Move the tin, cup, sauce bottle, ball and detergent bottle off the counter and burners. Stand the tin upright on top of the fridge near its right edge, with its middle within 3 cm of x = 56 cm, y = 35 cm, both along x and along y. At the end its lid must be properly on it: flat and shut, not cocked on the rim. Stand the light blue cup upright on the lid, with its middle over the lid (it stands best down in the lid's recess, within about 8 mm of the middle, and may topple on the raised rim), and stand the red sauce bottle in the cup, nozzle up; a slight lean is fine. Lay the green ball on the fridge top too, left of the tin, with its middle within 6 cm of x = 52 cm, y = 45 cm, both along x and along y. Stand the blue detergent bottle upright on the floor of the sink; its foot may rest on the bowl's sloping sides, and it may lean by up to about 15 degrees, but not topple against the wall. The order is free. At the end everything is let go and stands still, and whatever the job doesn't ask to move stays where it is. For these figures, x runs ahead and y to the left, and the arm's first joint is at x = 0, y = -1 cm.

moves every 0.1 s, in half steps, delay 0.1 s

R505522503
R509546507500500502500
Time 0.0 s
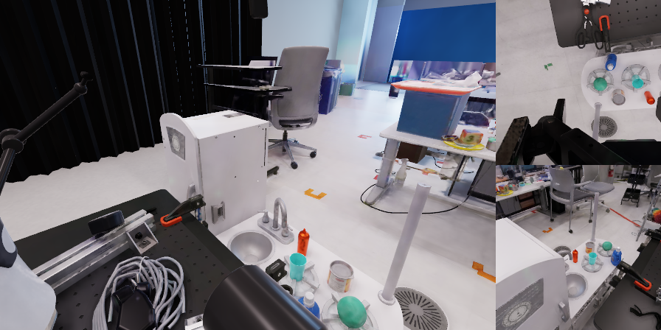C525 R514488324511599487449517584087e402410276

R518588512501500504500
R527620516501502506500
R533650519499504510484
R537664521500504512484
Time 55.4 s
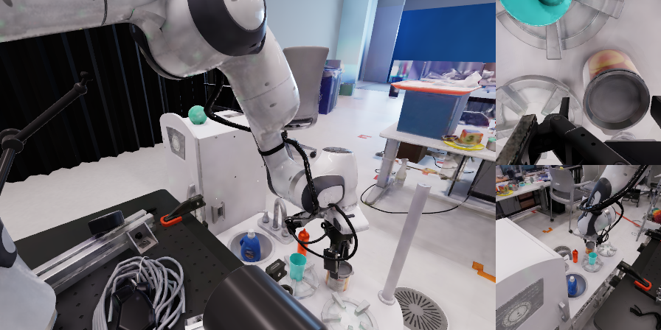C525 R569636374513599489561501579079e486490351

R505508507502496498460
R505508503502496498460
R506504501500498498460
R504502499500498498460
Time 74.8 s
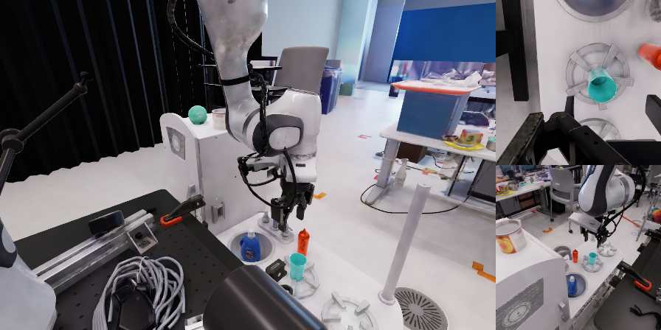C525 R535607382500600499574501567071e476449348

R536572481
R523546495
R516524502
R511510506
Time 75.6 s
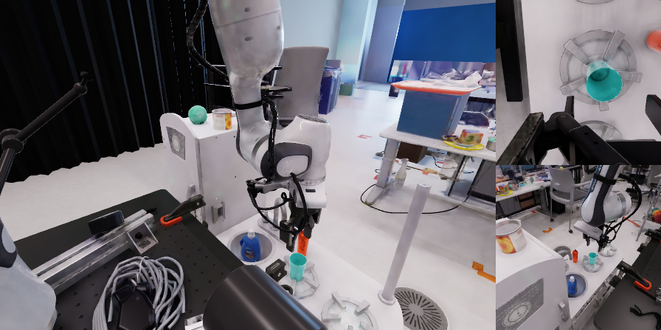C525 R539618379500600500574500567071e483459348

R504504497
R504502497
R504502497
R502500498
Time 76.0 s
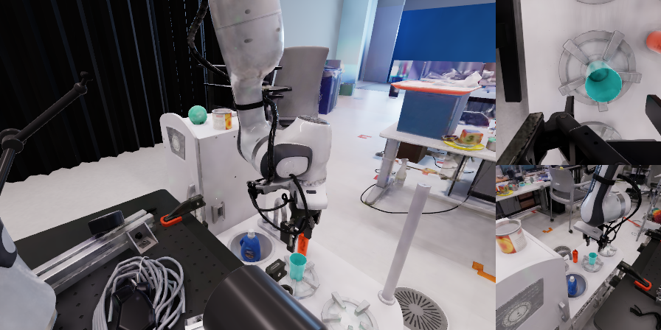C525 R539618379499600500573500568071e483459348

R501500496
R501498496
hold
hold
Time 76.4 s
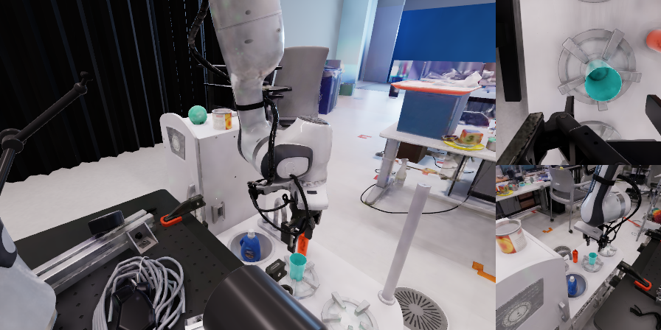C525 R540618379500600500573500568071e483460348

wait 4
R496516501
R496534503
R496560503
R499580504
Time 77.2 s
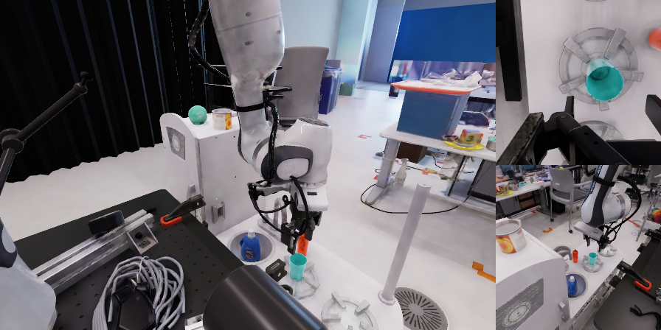C525 R540620378499600499573501568071e483462349

R499586508
R501584510
R506566513
R508550513506502497500
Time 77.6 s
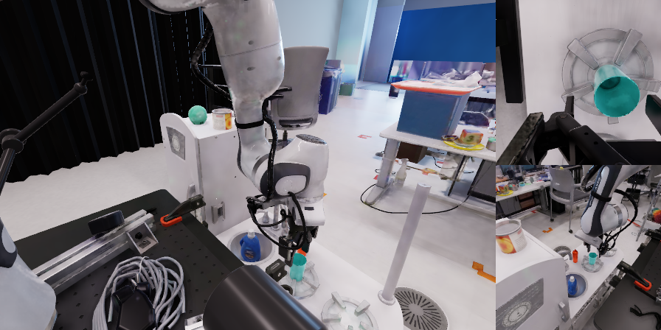C525 R538631377498600498573503569071e485470350

R510532515506504497500
R508518513506504497500
R506510513506504497500
R504506512506504497500
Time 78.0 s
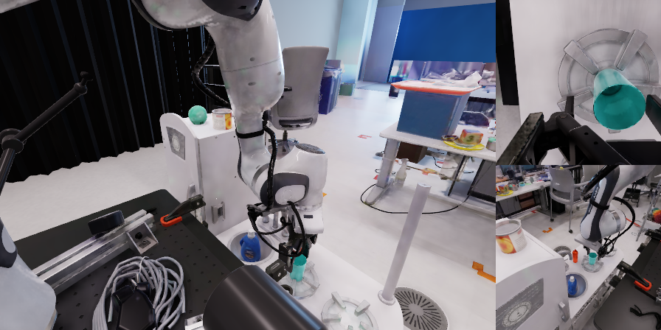C525 R539635377499600498573502569071e485474351

R503504510506502497500
R501506510
R501506506504502499460
R500506502502502500460
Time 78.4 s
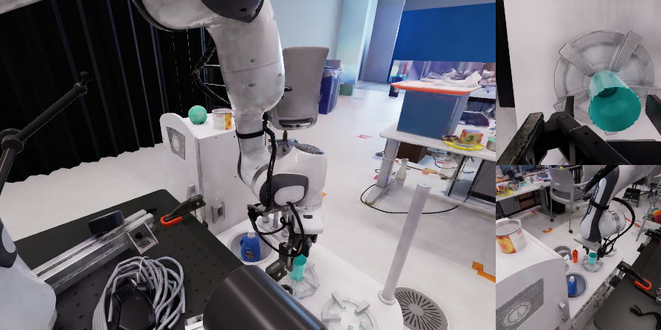C525 R539635379500600500573500568069e486475350

R502502502502500500460
R502500502500500500460
R500500502500500500460
R498500500500500500460
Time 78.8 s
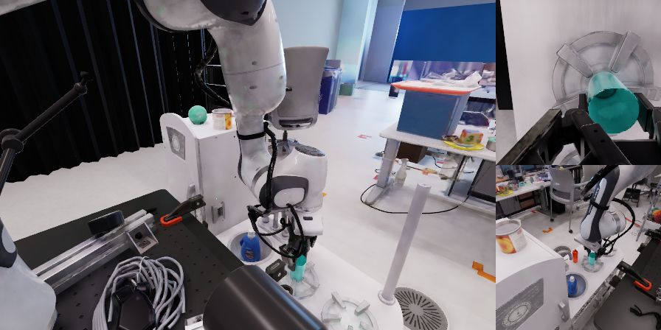C525 R540636379500600500574500567048e486475350

R498500500500500500460
R498500498498500500460
hold
R486474490
R475450481
R475400481
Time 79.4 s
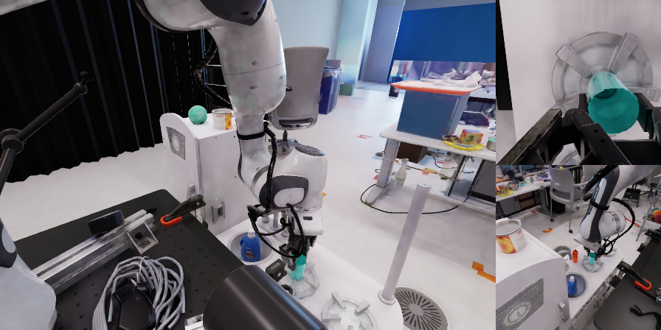C525 R540635379500600500574500567048e486473349

R476352485
R471308498
R464284503
R445278508497500505490
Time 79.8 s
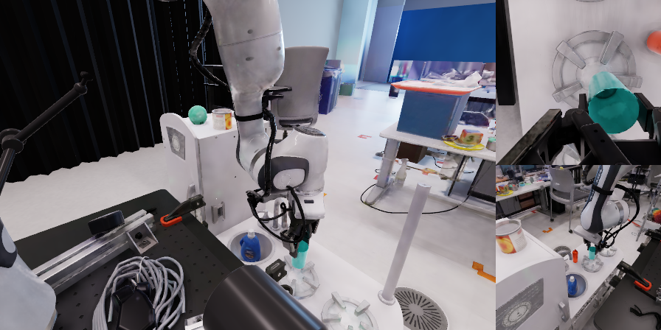C525 R540621380502600502574497568048e483462348

R431280512495500507490
R419290516495502507490
R416296520493502507490
R413306525493504507490
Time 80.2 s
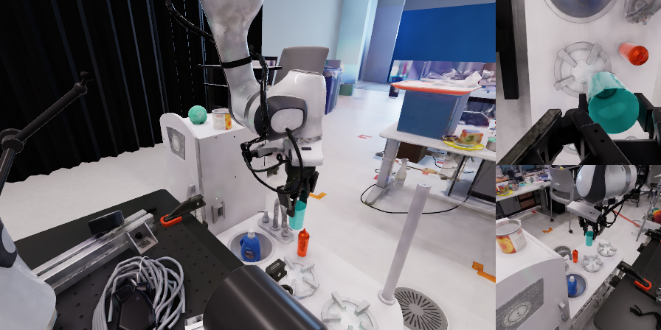C525 R536592387502600503573496569048e471440345

R411310529495504505490
R410318535495504505490
R409322539495504505490
R408330546495504505490
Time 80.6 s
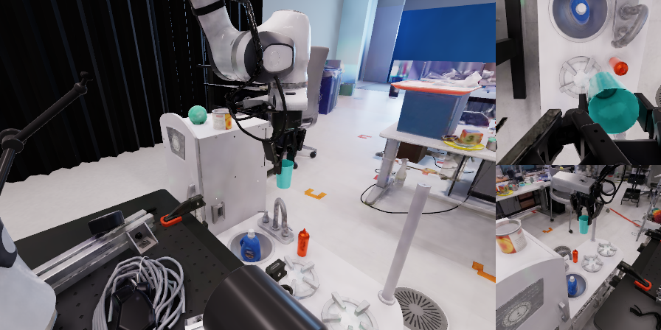C525 R527565397502600502572497569048e457424339

R408334552495504505490
R409342557495504505490
R413346567494506503490
R416356575494506503490
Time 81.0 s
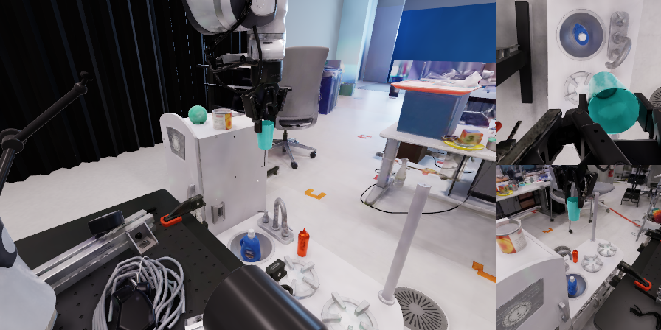C525 R513539411501600503572498569048e447415330

R415364583494506501490
R415376595494504501490
R414386605492504501490
R414408617492504501490
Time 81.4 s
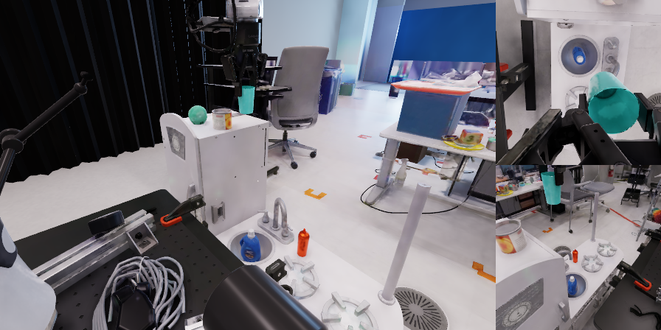C525 R501522425500600504572498569048e443413328

R415428627492504499490
R426478620492504499490
R435522610490506499490
R458564575490506499490
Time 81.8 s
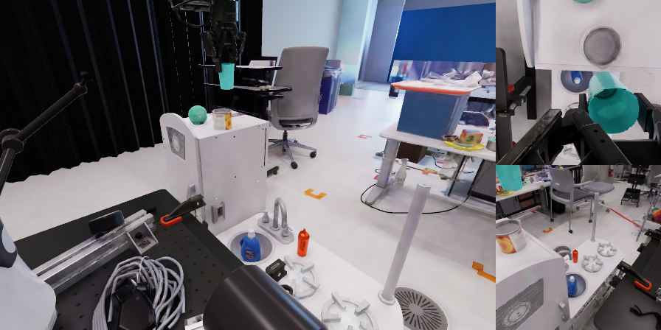C525 R486512445500600504572497569048e440417335

R476588546492506501490
R491580522494506501490
R500560512496506501490
R501530508
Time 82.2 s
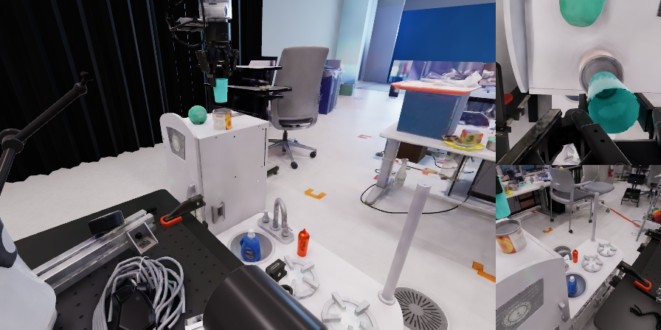C525 R483525450500600500572500569048e440422343

R499506506
R499494506
R499492506
R499492504
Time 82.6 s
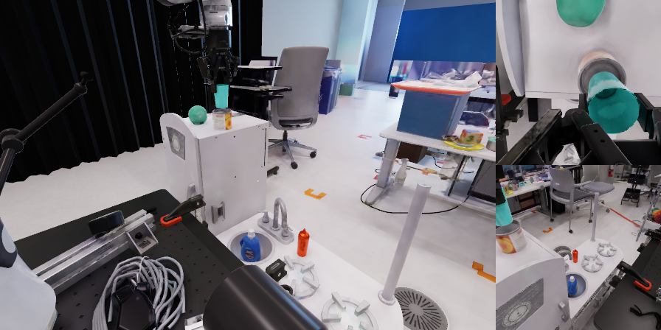C525 R483527451501600499572500569048e440424345

R498494502
R498496500
hold
hold
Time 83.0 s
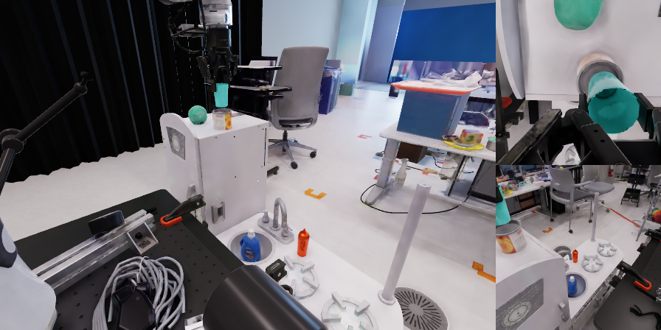C525 R483526452500600500573500568048e440424345

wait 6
R499508494
R501518492
R501526492
R501534492
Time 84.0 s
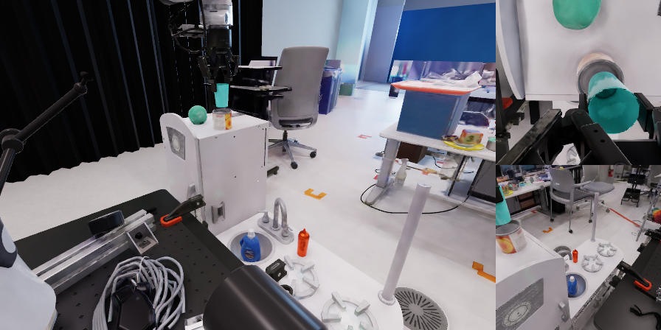C525 R483527451500600500574500567048e440424346

R499532494
R499530496
R500520500
R502514502
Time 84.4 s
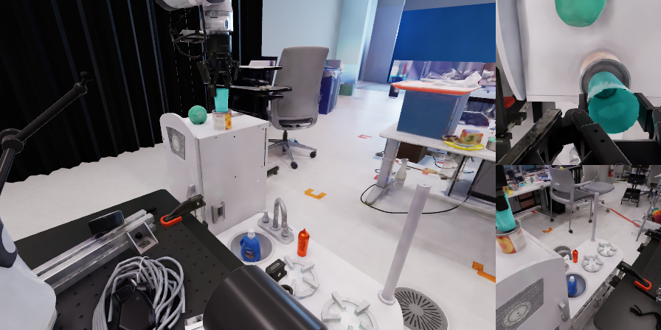C525 R483531450499600498574502567048e440425347

R502508502506498499490
R502508502506498499490
R502508502506498499490
R502508502506498499490
R502506500
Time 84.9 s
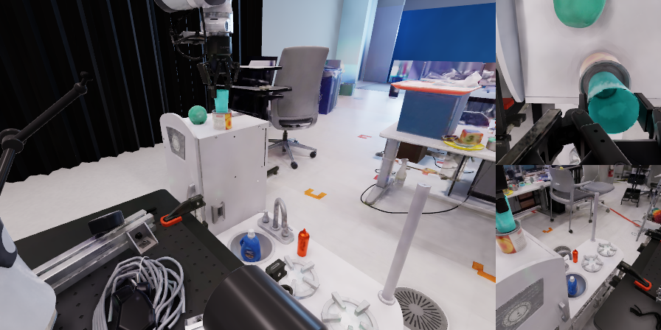C525 R483532451500600499575501567048e440425347

hold
hold
R497500494
R497500494
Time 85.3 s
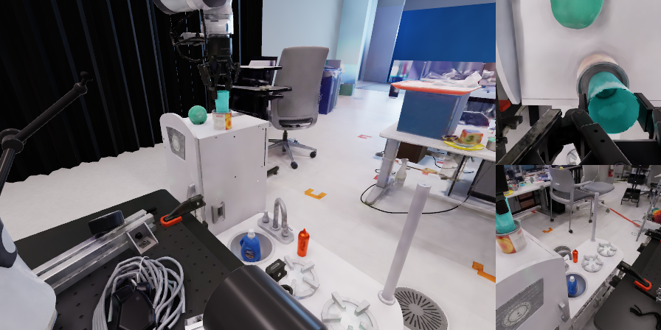C525 R484532451500600500574500567048e440425346

R497500496
R497500496
hold
hold
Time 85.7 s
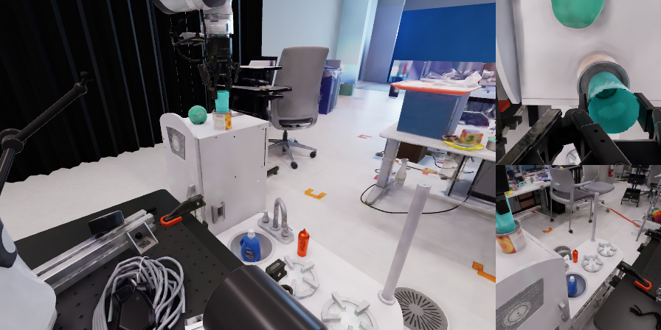C525 R484532451500600501574500567048e440424346

hold
R498500498498500500539
R498500498498500500539
R498498498498500500539
R498498500498500500532
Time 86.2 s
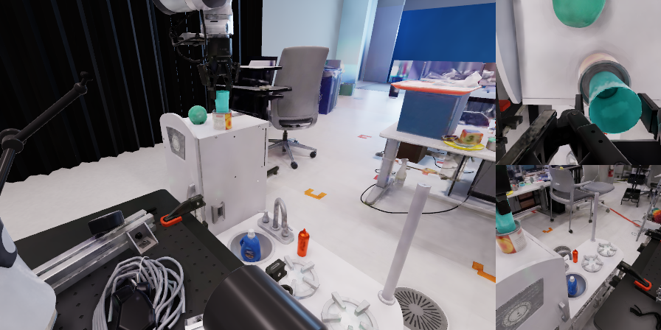C525 R483532450500600500574500567064e440424346

R500472502500500500524
R500448502500500500515
R504422499500500500506
R507404495
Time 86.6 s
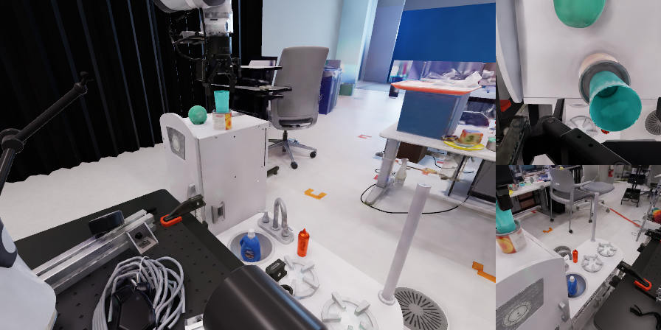C525 R483530450499600501574500567087e440423345

R536444469
R566494442
R596556420
R608598408495500497500
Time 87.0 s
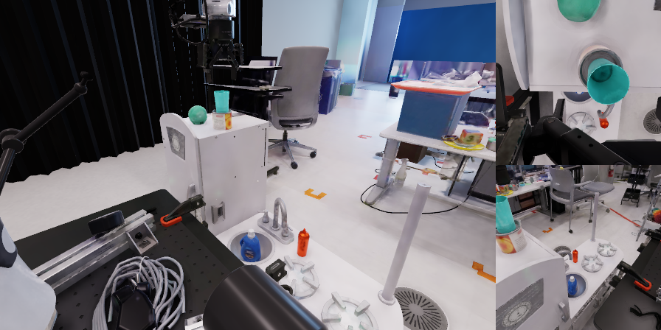C525 R488523445498600501574501567087e442421341

R611620411497500496474
R606628420499498496474
R601632433501498496477
R601634441504500497487
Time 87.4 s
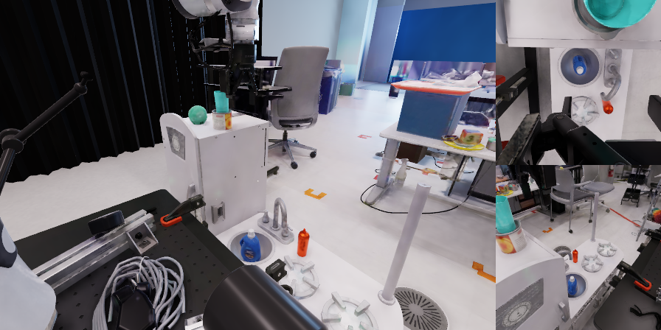C525 R502539432499600499574502567070e446422341

R602636447
R604638451
R603642455
R601646459
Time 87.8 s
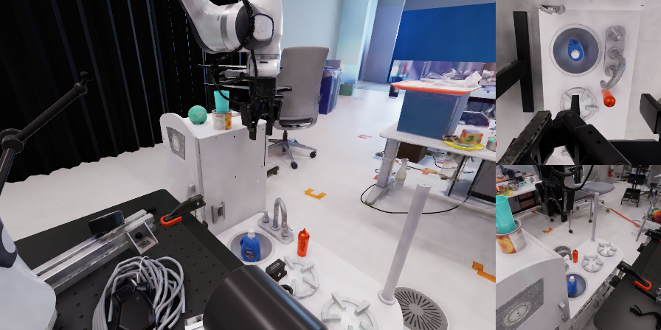C525 R516558421499600499574502567062e453428345

R598650464
R599652470
R602654477
R602658481
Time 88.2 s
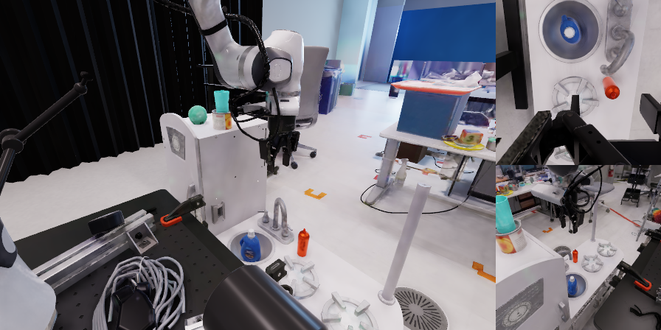C525 R530581410499600499574502567062e464440350

R597658484
R593656487
R582642492
R572626498
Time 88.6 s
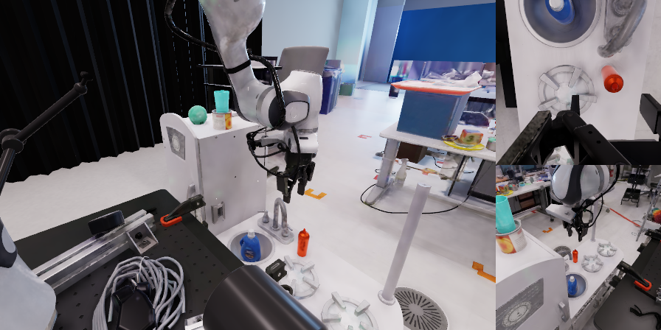C525 R540600404498600498574502567062e473453353

R557600506
R548580511
R535552517
R527532520
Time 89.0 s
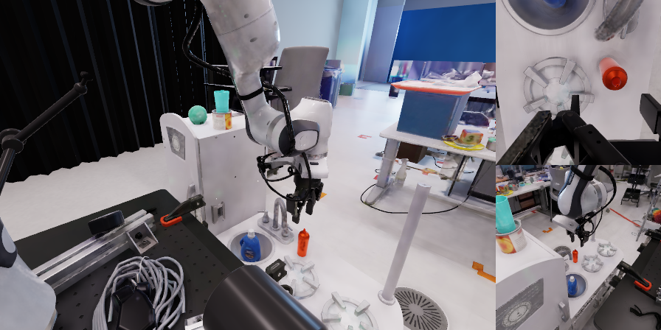C525 R546614401498600498574502567062e479465354

R521518521
R517512520
R514512516
R512514512
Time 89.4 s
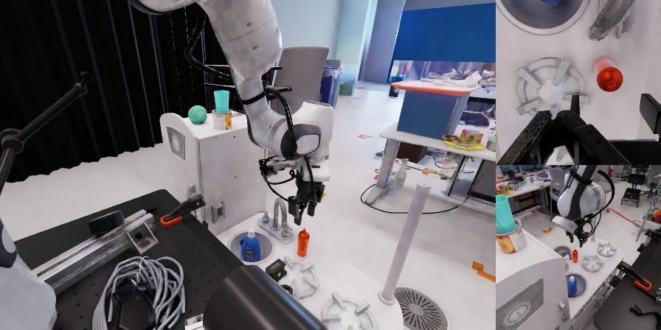C525 R547615402499600499574501567062e480468354

R511514508
R509512505
R507508503
R503502504
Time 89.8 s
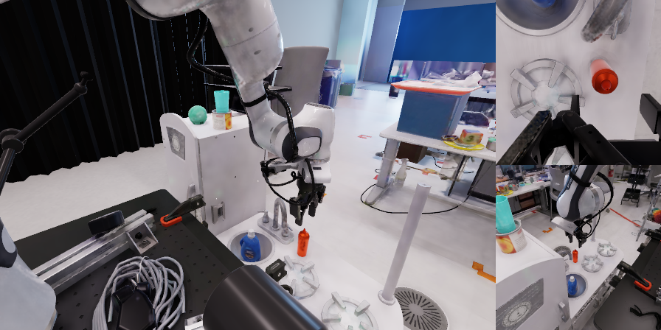C525 R549617403499600500574500567062e481470354

hold
R498496502
R498496500
R498496498
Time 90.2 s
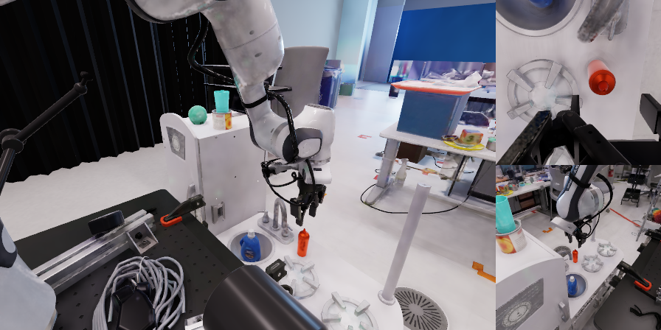C525 R549617404500600501574500567062e481471354

R497496496
R497496496
R497496496
R497496496
R497496496
R498514498
R498532498
R498558498
R500582500
R505588505
R507586509
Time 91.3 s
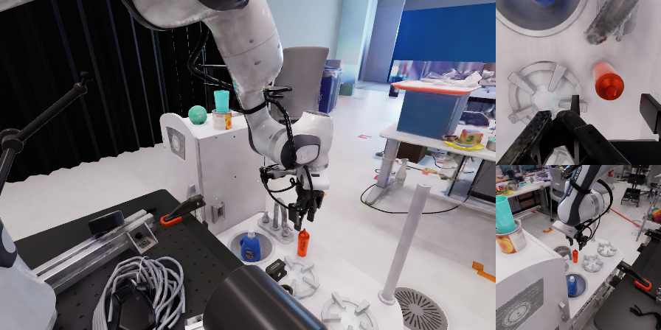C525 R547624402499600499574501568062e481476354

R512570510
R514554512
R514534512
R512522512
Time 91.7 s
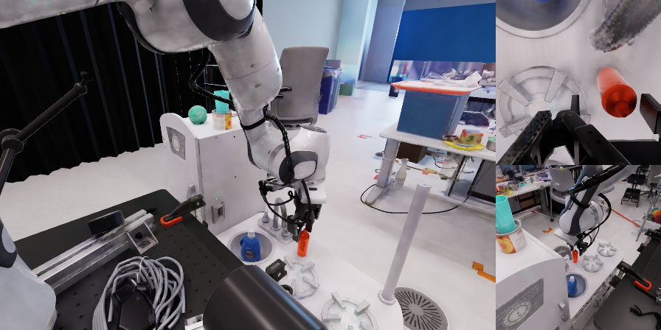C525 R547631402499600499573501568062e482482355

R510514511
R508512511
R505512509
R505512507
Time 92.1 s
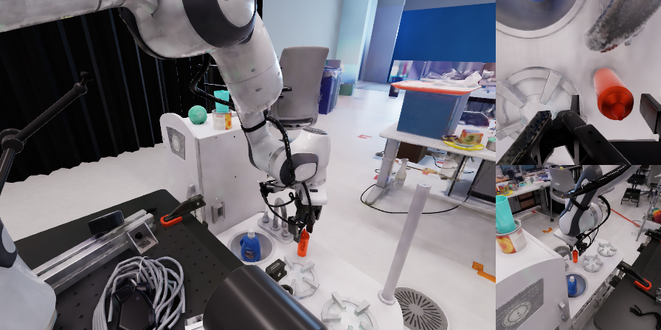C525 R548632403500600500573500568062e482484355

R503512504500500500460
R502510502500500500460
R500506502500500500460
R500500502500500500460
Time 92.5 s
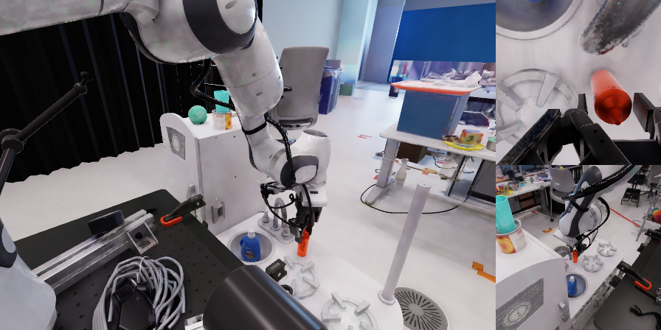C525 R549634404500600501573500568040e482486354

R500498500498500500460
R498496498498500500465
R497498496498500500465
R497498496498500500466
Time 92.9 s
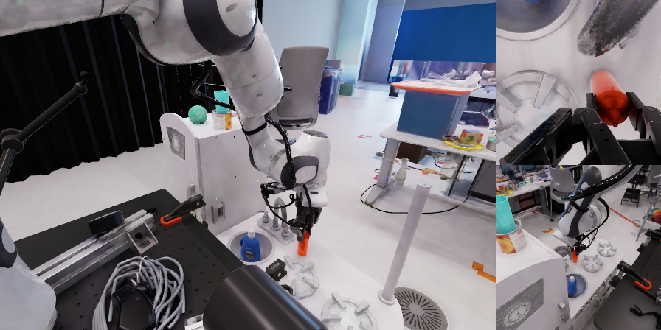C525 R549634404500600501574499568034e482487354

R497498496
R497498496
R497498496
R497498496
R497498496
R497498496
R497498496
R498498498
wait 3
R488474488
R477448477
R477402479
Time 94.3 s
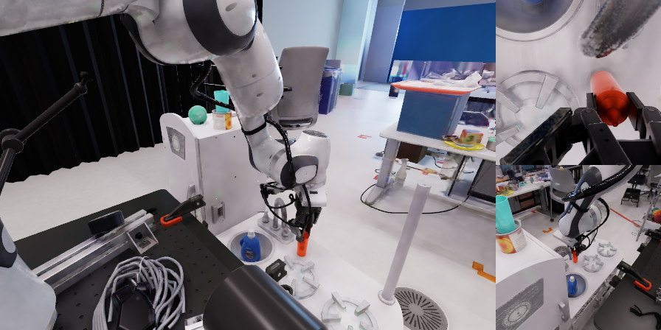C525 R548634403499600500574500568034e482485354

R482358484
R483322492
R479302493
R466296491
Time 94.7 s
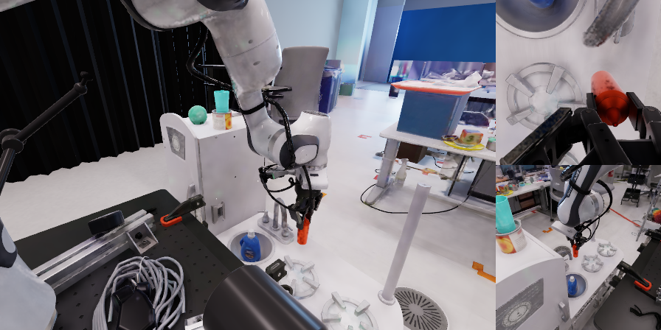C525 R548617404500600500574500567034e480471354

R458296488
R450302489
R446306492
R443310496
